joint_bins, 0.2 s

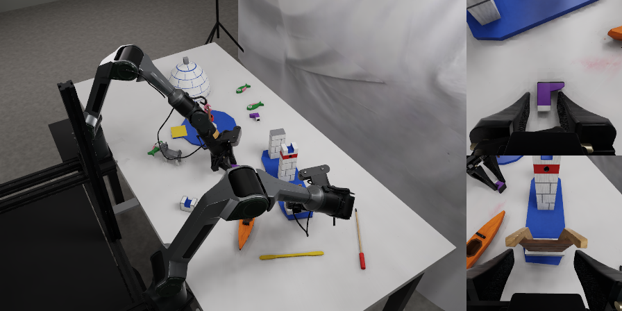R joints -31 124 -86 50 67 -112, 443 -253 108, 21 68 -70, 96 -29 0, 79. L joints -31 120 -62 -29 10 37, 367 43 18, 36 -32 -87, -67 -74 0, 36. Camera -127 -825 1009, 36 63 -69, 86 -50 0

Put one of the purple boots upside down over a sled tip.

128 128 128 128 128 128 207 128 128 128 127 128 128 92
